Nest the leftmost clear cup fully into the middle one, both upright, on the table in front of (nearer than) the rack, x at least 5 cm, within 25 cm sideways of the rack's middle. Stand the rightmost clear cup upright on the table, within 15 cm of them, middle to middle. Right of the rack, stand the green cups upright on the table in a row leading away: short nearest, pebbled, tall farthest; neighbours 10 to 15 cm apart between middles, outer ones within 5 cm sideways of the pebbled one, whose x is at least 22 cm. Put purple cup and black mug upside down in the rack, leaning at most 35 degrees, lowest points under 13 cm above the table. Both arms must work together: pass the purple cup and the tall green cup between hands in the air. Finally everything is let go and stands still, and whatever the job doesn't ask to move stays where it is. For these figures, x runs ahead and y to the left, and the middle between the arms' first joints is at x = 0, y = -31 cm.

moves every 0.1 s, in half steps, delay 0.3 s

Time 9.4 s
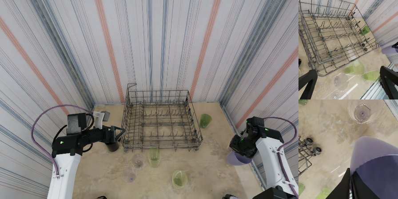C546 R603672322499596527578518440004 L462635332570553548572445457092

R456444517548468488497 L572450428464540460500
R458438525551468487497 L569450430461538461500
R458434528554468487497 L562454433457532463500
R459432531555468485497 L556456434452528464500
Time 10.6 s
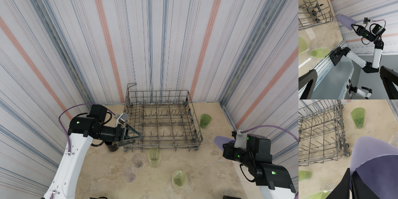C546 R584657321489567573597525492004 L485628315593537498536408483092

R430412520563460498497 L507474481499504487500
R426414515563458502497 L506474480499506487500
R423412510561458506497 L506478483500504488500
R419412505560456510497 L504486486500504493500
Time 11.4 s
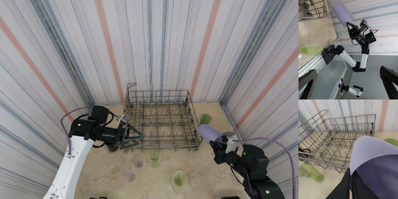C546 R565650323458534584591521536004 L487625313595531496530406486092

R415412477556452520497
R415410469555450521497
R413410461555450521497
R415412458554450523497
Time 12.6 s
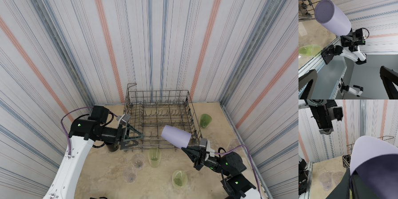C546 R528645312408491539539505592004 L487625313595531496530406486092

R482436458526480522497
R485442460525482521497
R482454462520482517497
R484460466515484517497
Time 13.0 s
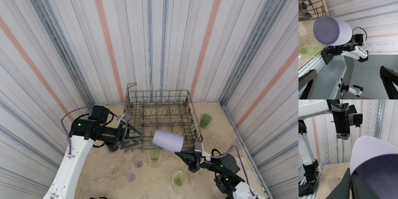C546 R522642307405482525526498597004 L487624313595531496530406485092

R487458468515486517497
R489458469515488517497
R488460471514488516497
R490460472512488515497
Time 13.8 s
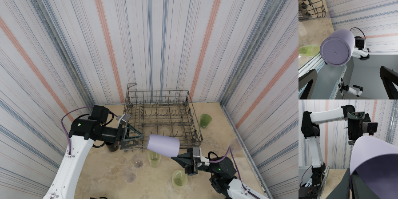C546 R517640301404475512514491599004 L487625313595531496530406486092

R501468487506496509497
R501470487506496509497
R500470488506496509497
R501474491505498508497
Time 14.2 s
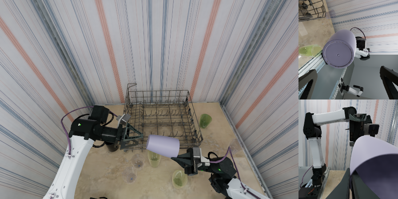C546 R517640301404475511513490599004 L487625313595531496530406486092

R500478496504500505497
R501484498
R502484501
R501488503
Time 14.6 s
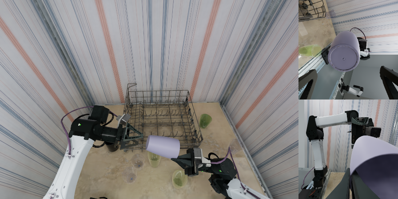C546 R517638299404472508512490599004 L487625313595531496530406486092

R500494504
R500500504
R500502504
R500502504
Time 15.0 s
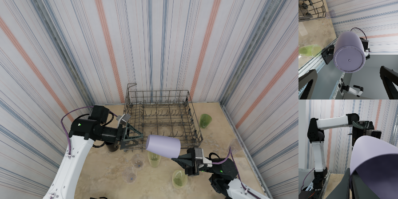C546 R517636299405471508512488599004 L487625313595531496530406486092

R500504504
R500504504
R501504503
R499504502
R499504502
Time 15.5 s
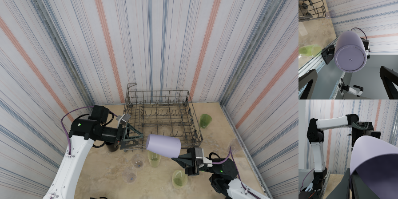C546 R517636299405470508512488598004 L487625313595531496530406486092

R499504502
R499504502
hold
hold
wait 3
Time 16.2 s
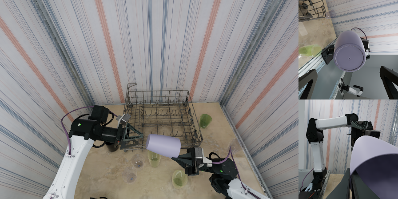C546 R517636299405471509513489599004 L487625313595531496530406486092

hold
L522502500499502502500
L542506498499504502500
L538506500
L534510505
L531508508506494499500
L534506503507496500500
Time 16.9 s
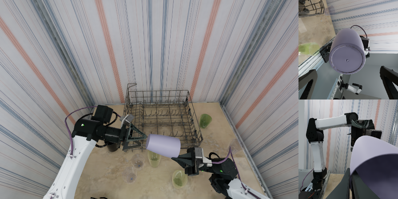C546 R517636299405471509513489599004 L492626311594532491531406488092

L526500507508494498500
L521498511509494497500
L517502511508494498500
L517500506509494497500
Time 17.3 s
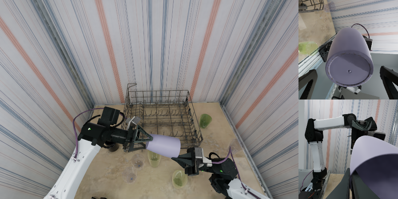C546 R517636299405471509513489599004 L497628311594533490532406489092

L516500505511494498500
L516500505511494498500
L516496505511496498500
L512496508509496497500
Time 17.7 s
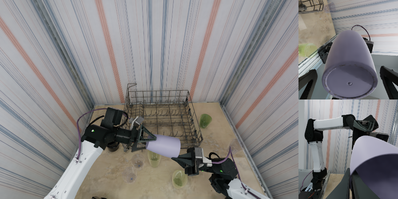C546 R517636299405471509513489599004 L500629311594533491533406490092

L506496506509496497500
L503498507509496497500
L500498504509496497500
L500496504509496497500
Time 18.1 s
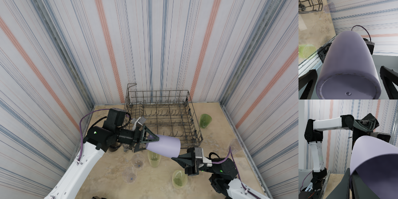C546 R517636299405471509513489599004 L502629311594533491532406489092

L498496503509496497500
L499494502509498497500
L501494503507498497500
L501496503
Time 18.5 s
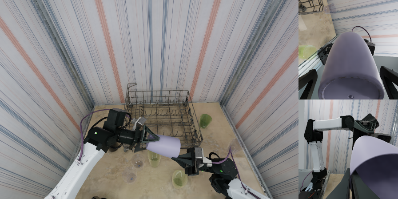C546 R517636299405471509513489599004 L502630312594533492532406489092

hold
hold
hold
hold
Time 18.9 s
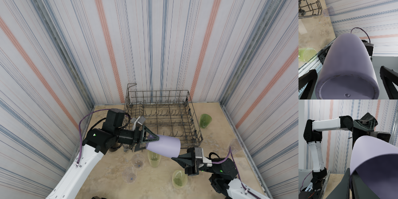C546 R517636299405471509513489599004 L502629312595532494531406486092

L498502499500500500460
L498502499500500500460
L500500500500500500460
L499500497500502500460
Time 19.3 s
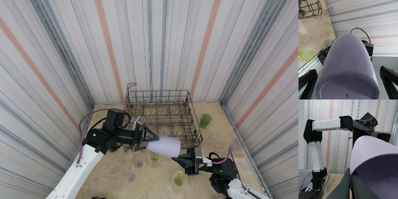C546 R517636299405471509513489599004 L502629312594532494531406486073

L499500497500502500460
L499500497500502500460
hold
hold
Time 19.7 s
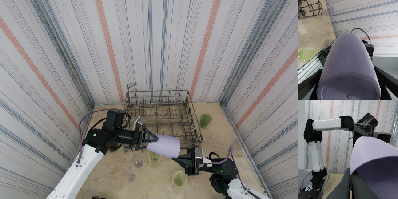C546 R517636299405471509513488598004 L502629312594532495531406487070

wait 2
R500500500499500502531
R500500500499500502531
R500500500499500502521
hold
L502496501
L502496501
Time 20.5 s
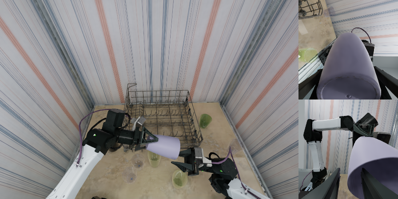C546 R517636299405471509513488599033 L502629312594533494532406486070

L502496501
L502496501
R525510497 L502496501
R551520495 L502496501
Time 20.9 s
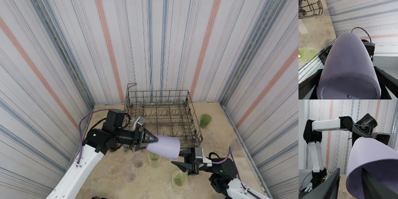C546 R517636299405470509513488598033 L502630312594533494532406486070

R568526505494500494500 L502496501
R570522509490498489500 L502496501
R555520526481498485500 L505500525502490511490
R542530539469502482500 L509504549505480522490
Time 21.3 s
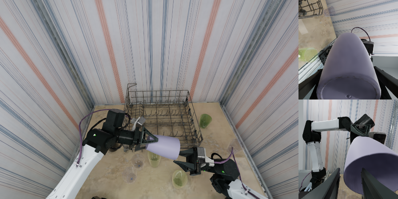C546 R524637302406470514517490598033 L502629312594533494532406486070

R534534550459506483500 L512514570508472536490
R531534563450512485500 L510532577508466543490
R532534568447516487500 L505544581506464549490
R532538568444518490500 L499548583510462551490
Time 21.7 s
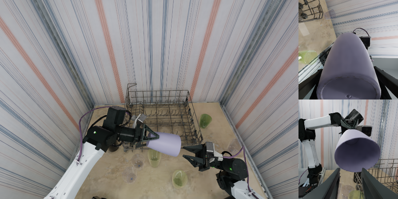C546 R532640310405477523523501597033 L504626318592539501539409484070

R534542569443520492500 L495548585511462552490
R537546571442524494500 L494550584513462554490
R540546575442528494500 L490550582515464555490
R544546576442530494500 L489552581514466556490
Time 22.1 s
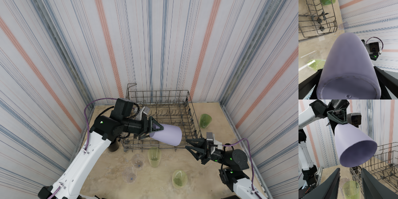C546 R536642319407485535532517593033 L507629328583554513555418486070

R546546572444532495500 L484558577515466557490
R549548572444532495500 L481562574516468560490
R551550566444532495500 L478568567515470562490
R553550565447534494500 L476568563515472562490
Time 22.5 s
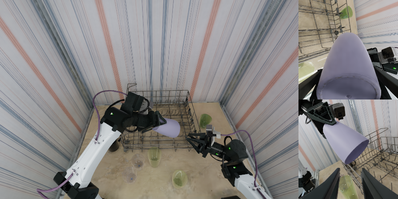C546 R542646330413497550545537581033 L510633339568568527573432489070

R555548559447534494500 L473578557514476564490
R557548556448534493500 L471582548513478565490
R561548553449534491500 L471588541510482566490
R562550552449534491500 L472590537510486566490
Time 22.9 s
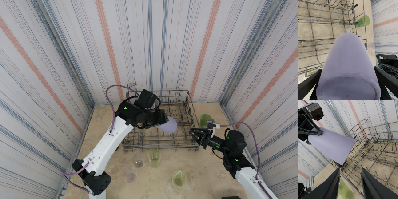C546 R549650340423512562558553562033 L511641347547580536587451494070

R564552548450534489500 L467592529508488558490
R565552544450534489500 L466592523509492549490
R568552541451534488500 L465566518508494536490
R571552538450534485500 L474536519511496524490
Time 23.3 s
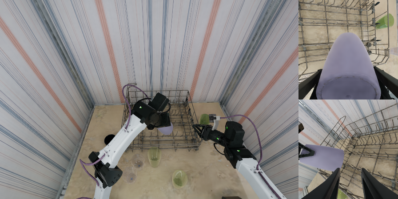C546 R557655351436530570569561538033 L512654350525589539596473498070

R572552536451534483500 L483502522517498514490
R574552533450532482500 L484498521516498512490
R576554530451532480500 L482498517513498513490
R577556528451530480500 L483496515513498513490
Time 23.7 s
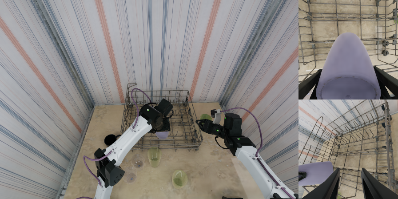C546 R567661361453551572579560509033 L510662351515592537599483500070

R576560522452528479500 L485498512511498512490
R577560521450528478500 L487498509509498508490
R576562518451526476500 L490496505506498506490
R577562516452524474500 L493492503
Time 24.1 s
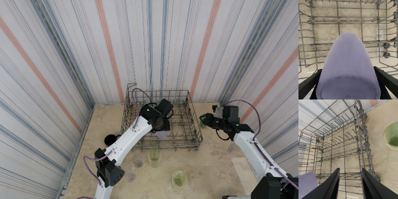C546 R575666369468566568584553488033 L509662352512591540599487499070

R578564512453522473500 L496488502
R577566509452520471500 L498490499
R556550493464514479500 L501490498
R554548487465512480500 L501490498
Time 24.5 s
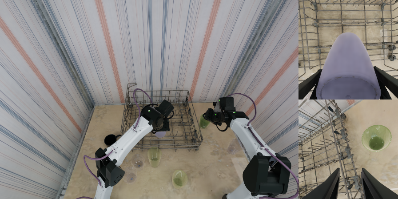C546 R585673377485581557587538469033 L507663353509590542600490500070

R550544485467510481500 L501492498
R552538497470510481500 L501492498
R541538488473506487500 L501494498
R539536480474506488500 L501494498
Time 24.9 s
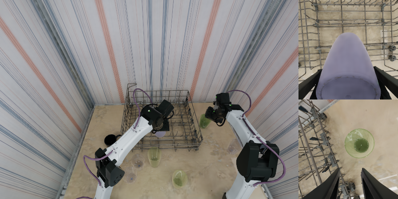C546 R592679382499588547588523458033 L507663353509590542600490500070

R535530479476504489500 L501496498
R536528485478504490500
R531530484478502490500
R531530482477502492500
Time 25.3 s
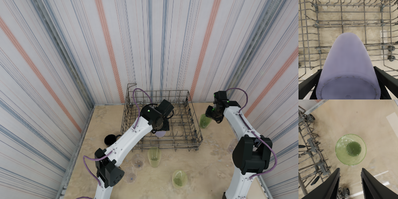C546 R596682383506591542588516454033 L507662353509590543599490500070

R529528481477502492500
R529528481479502491500
R528528478478502493500
R523524475482500495500
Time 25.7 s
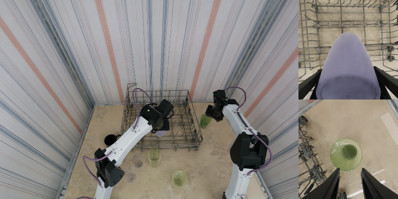C546 R598683386510592538587510452033 L508662353510590543599489500070

R521520475482500498500
R517518473484498499500
R516518475484498499500
R516518475484498499500
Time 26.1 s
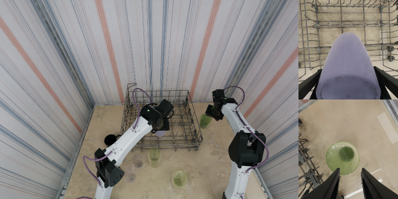C546 R600685386513592536587507451033 L508662353510590543599489500070

R514518474484498499500
R512516477487498499500
R506512483490498501500
R501506491493498500500
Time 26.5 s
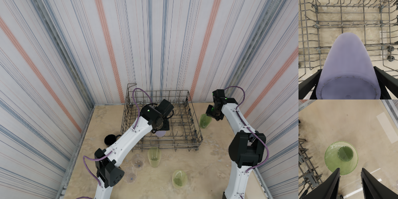C546 R601685385514593535587506451033 L508662353510590543599490500070

R498504496
hold
hold
hold
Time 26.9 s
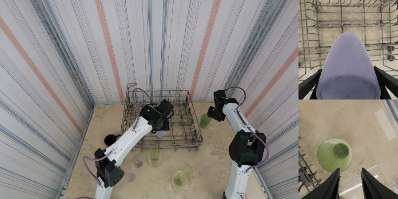C546 R602687383514594530587503451033 L507662353509590543599490500070

hold
R506520506 L508516505496512507490
R511540512 L518532509490522515490
R514562516 L522556514484524521490
R514578523 L521594516476522527490
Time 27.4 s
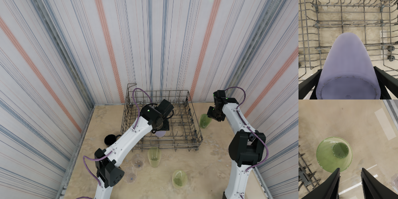C546 R602687383514594530587503451033 L507661353510590543599490499070

R512578529 L512622510468516532490
R509566534507500500500 L506618506470512528490
R507544530510500499500 L501590503476508523490
R505524525510500499500 L496576500481506519490
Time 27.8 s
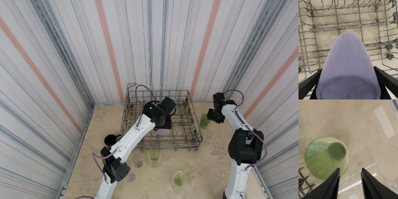C546 R604698384514596526587501451033 L512667356508593537599496491070

R504512519509500501500 L496566502485506516490
R505508515507500500500 L494572501485504516490
R502510511 L497574505486504515490
R503510509 L497570505487504513490
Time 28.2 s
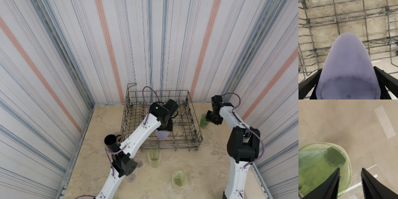C546 R604701386514595528587502451033 L513672356504595532599499489070

R503510509 L498568503487504513490
R503508507 L494574501487504513490
R501506506 L494578501487504513490
R499504502 L495578504488504511490
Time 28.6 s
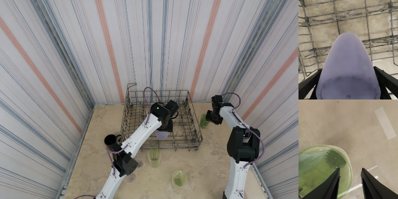C546 R604701387514595529587502451033 L513674356503595531599500489070

R497504501 L502552511495504504490
L504538512
L502528511
L501524510
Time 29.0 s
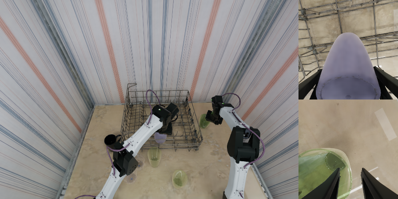C546 R605702387514594530587502451033 L512681355499597525599504489070

L499520509
L499520509
L500516504
L501510503
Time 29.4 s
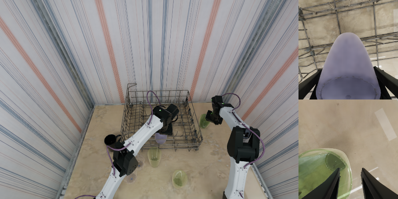C546 R605702387514594530587503451033 L512683356499597526599504488070

L499510502
L499506502
hold
hold
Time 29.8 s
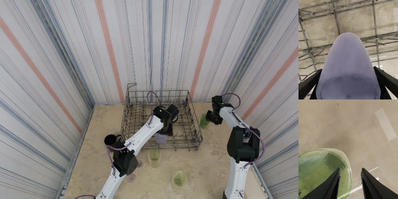C546 R605702387514594530587503451033 L513684356499597525599504487070

hold
R500500500500500500466 L500502500499498502522
R500500500499500502466 L500502500499498502522
R500500500500500500487 L500502500499498502519
R498500499499500502494 L498504499
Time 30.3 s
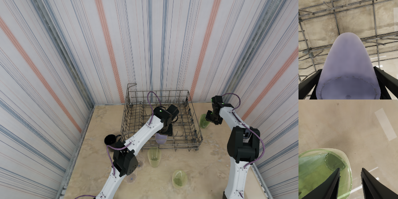C546 R605702387514594530587502451010 L513684356499597526599504486081

R498500499499500502494 L498508499
R498500499499500502494 L498510499
R498470499 L498490492
R498440499 L495468485
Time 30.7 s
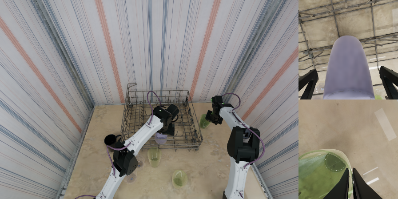C546 R605702387514594530587502451007 L513683356500596527599504486091

R501416477498500503494 L494438480505498496500
R504402450497502505494 L489420476511496490500
R506412423493504507494 L484416473516496486500
R508406406492504509494 L491390477528498478500
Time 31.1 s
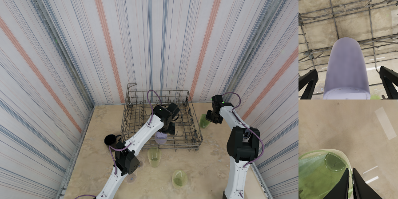C546 R605699388513595529587503451007 L514679358502596529599502487091

R507408400496504509494 L499382490538500470500
R506420397496504509494 L513384506544502464500
R502436397496504509494 L516418515536500473500
R502444401496506509494 L517446518526500481500
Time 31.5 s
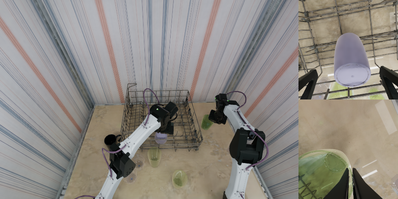C546 R606692375509597522586504448007 L511669352507594534599497488091

R502448401499506509494 L514466516519500489500
R502448404500506507494 L506474509514500493500
R503448402503508507494 L504472505513500494500
R502450404503508507494 L504470505513500494500
